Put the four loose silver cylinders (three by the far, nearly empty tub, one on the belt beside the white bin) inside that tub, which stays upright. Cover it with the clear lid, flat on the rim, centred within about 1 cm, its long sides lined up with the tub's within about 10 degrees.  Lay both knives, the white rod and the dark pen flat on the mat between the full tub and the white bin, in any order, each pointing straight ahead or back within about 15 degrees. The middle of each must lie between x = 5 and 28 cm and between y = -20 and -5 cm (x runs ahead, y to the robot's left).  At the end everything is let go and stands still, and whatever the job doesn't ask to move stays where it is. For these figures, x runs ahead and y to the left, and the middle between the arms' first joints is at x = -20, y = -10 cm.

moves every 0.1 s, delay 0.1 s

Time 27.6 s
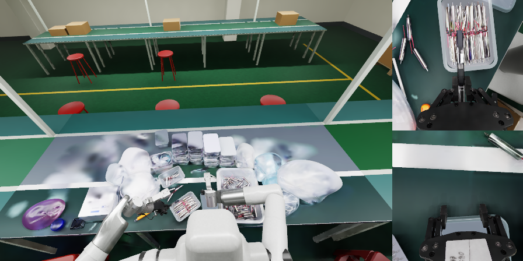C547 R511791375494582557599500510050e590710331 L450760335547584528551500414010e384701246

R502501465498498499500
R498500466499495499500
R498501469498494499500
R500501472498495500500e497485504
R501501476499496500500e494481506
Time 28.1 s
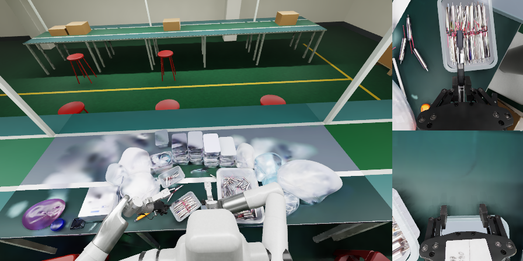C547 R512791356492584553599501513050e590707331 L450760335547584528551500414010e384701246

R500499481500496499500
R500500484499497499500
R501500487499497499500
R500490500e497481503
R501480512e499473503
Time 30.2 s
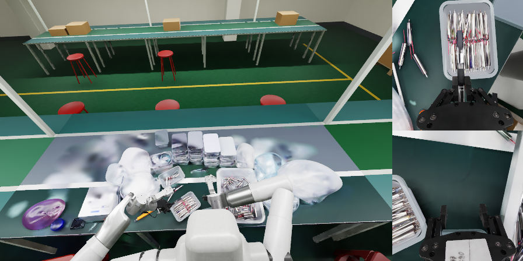C547 R514774359489585551598501521050e595688330 L456760339547584528555497417010e383697254

R524476512502497502500 L527508516495493500491
R526480512502497502500 L527509516495492500491
R530484514502497501500 L529510516496491499491
R533486514502497501500e534501469 L530510517497491499491e513490546
R522491509e523505479 L520507510498495500491e509498529
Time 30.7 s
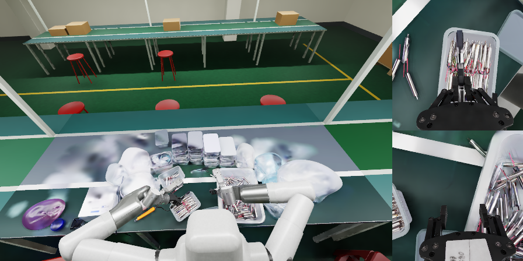C547 R526764365483584552596502528050e611683319 L470764348545584530569489428010e384685278

R522491507502499501500 L522506509498494500491
R526489506502497501500 L527507514499489499491
R535486509503498501500 L532508515500489499491
R522491506 L520506507499494500491
R523491503502499500500 L520505507500494501491
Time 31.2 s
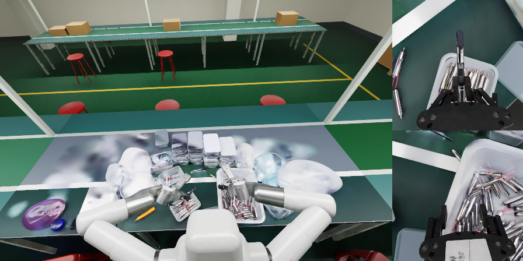C547 R539758370479581555595503532050e624684305 L482767355540585535579487440010e391684296

R528488502503498500500 L524505513501490501491
R536486504505499501500 L532507512500489501491
R521491502503499501500 L520505507500494500491
R522492499502500501500 L522505506501493501491
R527488498504499501500 L526508512502487502491
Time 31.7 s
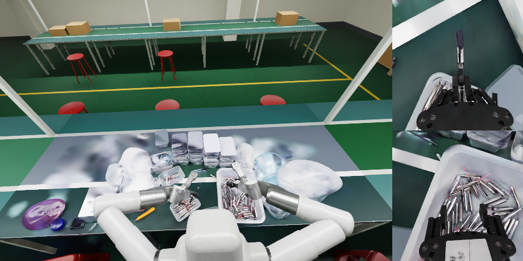C547 R551753372477578558593502535050e632686291 L492770361533585541588488454010e401684310

R529489500504500501500 L530507508502491502491
R525491499503500501500 L527512508502490503491
R526492499 L528517511502486503491
R519494499 L523514505501490502491e532526519
R509496501 L518519504501490503491e532530515
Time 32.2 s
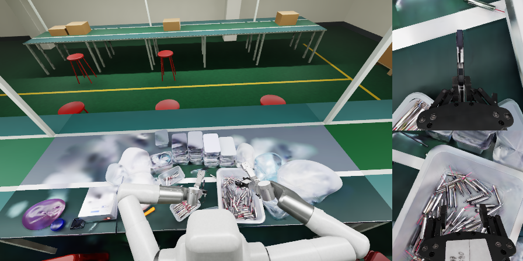C547 R564749371475575561593501537050e636690277 L504775367518584550597494475010e419689325

R502498501 L517528506502485505491
L514520501501491503491
L509519498500497501491
L503524503501497501491
L502525500
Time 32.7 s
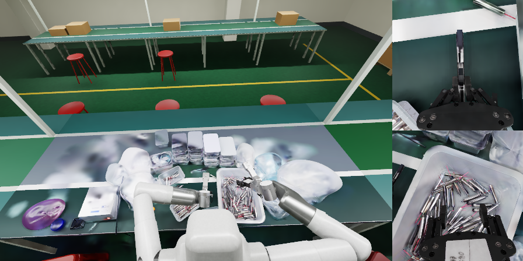C547 R565749371475575561593501537050e637691275 L509784370506584554599499490010e431699330

L501519499
L500509500500500500514
L500503499500500500510
L500500500500500500508
hold
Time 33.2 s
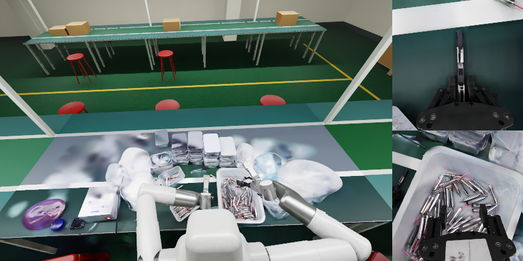C547 R565748371475575561593501536050e637691275 L510792369504584554600500491019e434703331

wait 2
L500489500
L500480500
L501481502
L500485502501500500518
L499486501500500500518
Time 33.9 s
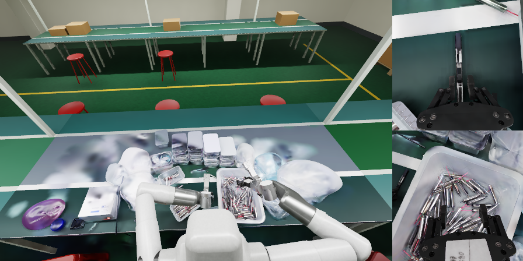C547 R565748371475575561593501536050e637691275 L510787369505584554600500491019e433701331

L500485502500500500512
L499487502
L499490501
L499491501
L499492501
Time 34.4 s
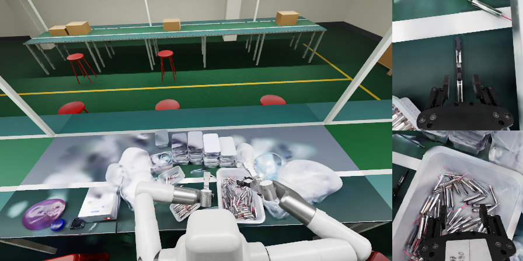C547 R565748371475575561593501536050e637691275 L510781369504584554600501491036e433698331

L500492501
L499492501
L499494501
L499497501
hold
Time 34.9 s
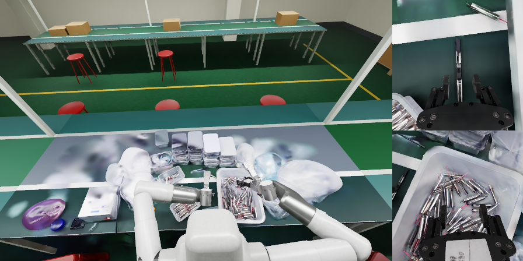C547 R565748371475575561593501536050e637691275 L510778369504584554600501491036e431696331

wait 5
L492492498500501499500
L484485496500503499500
L473487494499506497500
L467493492498509496500
L461498492497509497500
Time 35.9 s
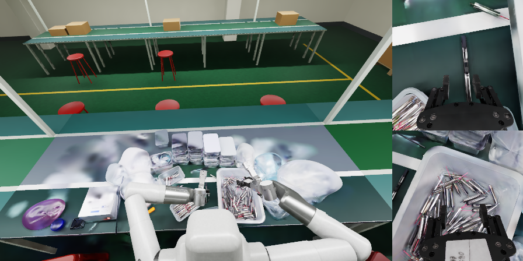C547 R565748371475575561593501536050e637691275 L505774367509584553599498486036e423693328

L462499491498509497500
L462499492498509497500
L461501490497509498500
L472500495499506499500e471502470
L472501494499505499500e474503469
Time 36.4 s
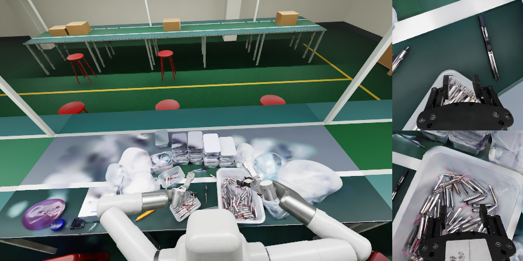C547 R565748371475575561593501536050e637691275 L486773362524585546594492467036e399689308

L470501491498508498500
L462502491498508498500
L472500495499504499500
L472501494499504500500
L470500491499508499500
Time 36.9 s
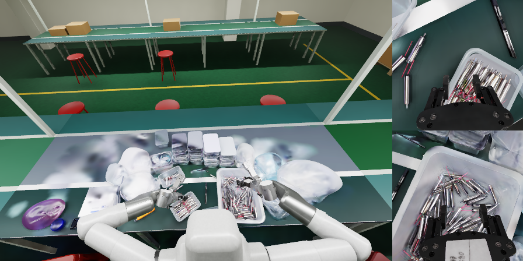C547 R565748371475575561593501536050e637691275 L472773358532586541589489455036e388690291

L462501490499507499500
L472501495499504500500
L472501494499504500500
L469500492500507500500
L461501491500506500500
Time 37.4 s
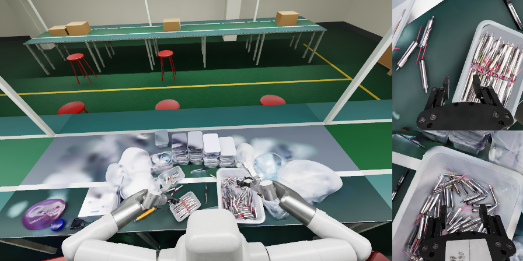C547 R565748371475575561593501536050e637691275 L458773352538586535581488443036e383691274

L473501494500503500500
L473501494500503500500
L469501490500506500500
L462501489500506501500
L474501493500504500500
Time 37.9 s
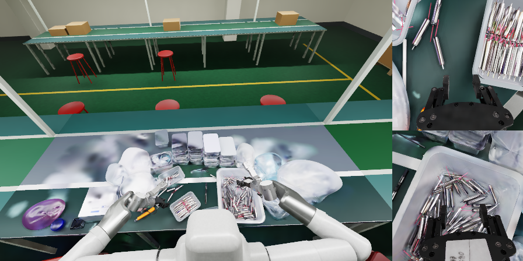C547 R565748371475575561593501536050e637691275 L443774347541586531574488434036e382694259

L474500494502503500500
L469500490502505501500
L463501488501505501500
L474501492501503500500
L474501492502503500500
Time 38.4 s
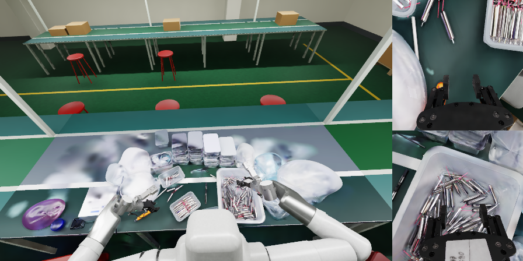C547 R565748371475575561593501536050e637691275 L430773342543586529568491427036e383696249

L470501489503506501500
L463502487503505502500
L474502491501503501500
L476503492501502500500
L475504492503504501500
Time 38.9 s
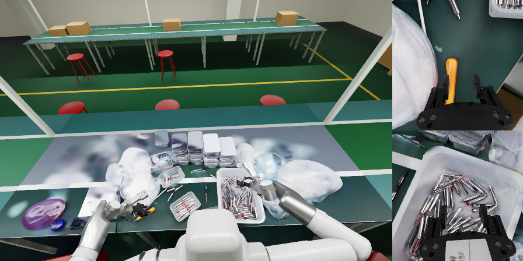C547 R565748371475575561593501536050e637691275 L416773336544585529561495421036e385697241

L474505491502503501500
L480504492501502501500
L486503495
L491506496501501500500
L493508498
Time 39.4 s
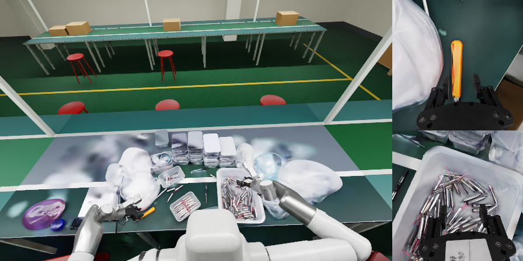C547 R565748371475575561593501536050e637691275 L407775333545584530557499418036e386697238

L493510497
L495509497500501501500
L497508498
L497507498
L496507498500501500500
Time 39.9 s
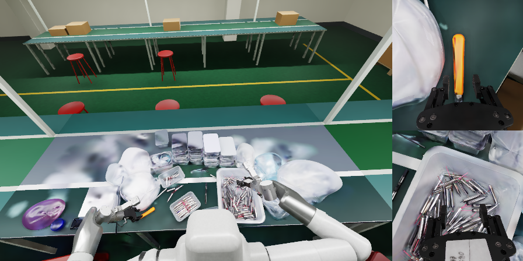C547 R565748371475575561593501536050e637691275 L405778332544584530556500417036e386697238

L497507498e499494504
L498505498e499494503
L499503498
hold
hold
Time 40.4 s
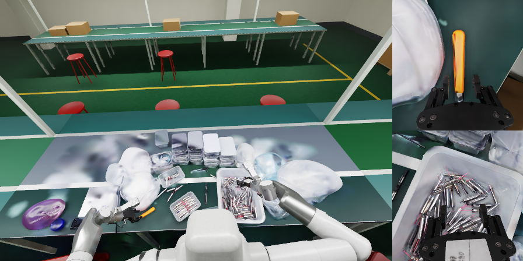C547 R565748371475575561593501536050e637691275 L404780332545584530556500417036e385695239

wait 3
L499510500
L497519500500501500500
L499524498
L501524499
L502519499
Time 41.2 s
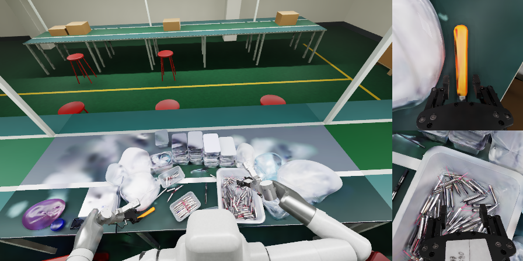C547 R565748371475575561593501536050e637691275 L403787332545584530555501417036e384695242

L502514499
L501508500500500500484
L501505499500500500484
L500502499500500500468
L500501499500500500477
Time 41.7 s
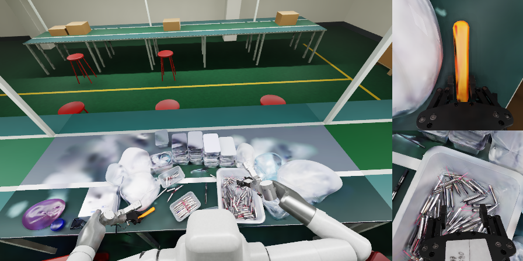C547 R565748371475575561593501536050e637691275 L404791333545584530555501416021e384695245

L500501500500500500482
L500501499500500500482
L500500499500500500482
L500489499
L500478500
L500463503
L500454503
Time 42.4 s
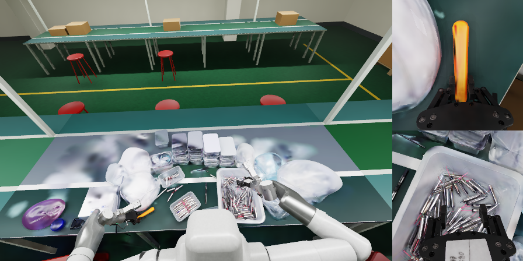C547 R565748371475575561593501536050e637691275 L404786332545584529555500416019e384695243

L500469504
L500488504
hold
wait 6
L511498503498499499490
L522497505497498498490
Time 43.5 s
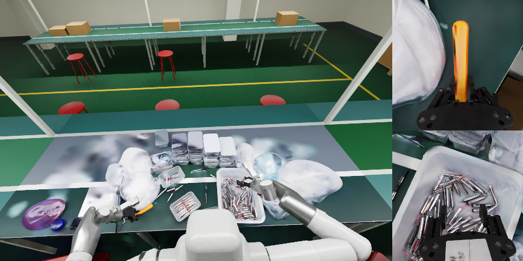C547 R565748371475575561593501536050e637691275 L404777332545584530556500417019e385696239

L533496508496498497490
L537498509495497497490
L537499508495497497490
L537499507495497497490
L537500508496496497490
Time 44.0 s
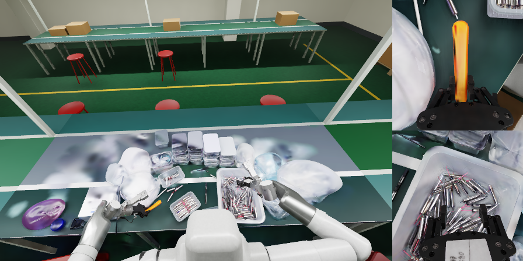C547 R565748371475575561593501536050e637691275 L419775337547584527561491422019e384695244

L539500508496496497490
L526500504497498498490
L526500504497498498490
L531500507497495498490
L539499507497495497490
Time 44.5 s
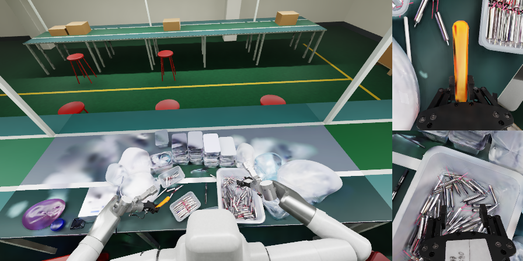C547 R565748371475575561593501536050e637691275 L434775342548583527568484428019e382695251

L526500504498497498490
L525501504498497499490
L531500507498495498490
L539500506498495497490
L525501503498497499490
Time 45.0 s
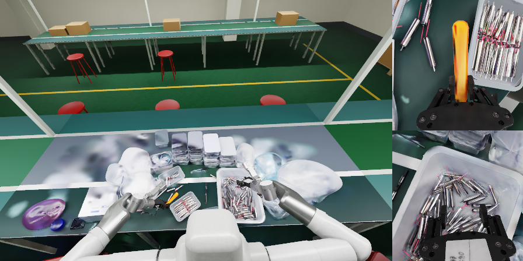C547 R565748371475575561593501536050e637691275 L449774346549582529574479436019e382694261

L526502502498497499490
L532501506498494498490
L539501505498495498490
L526501502
L526501503500496499490
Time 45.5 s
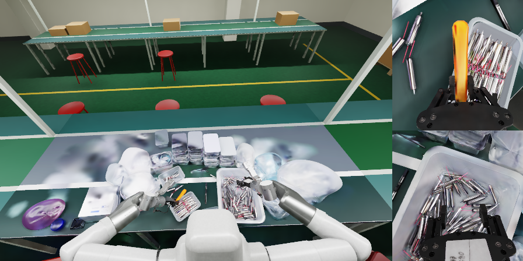C547 R565748371475575561593501536050e637691275 L463775350548582532579475444019e383692273

L531501507500492499490
L540501505499494499490
L527501502499497499490
L527501503500496500490
L531501506500492500490
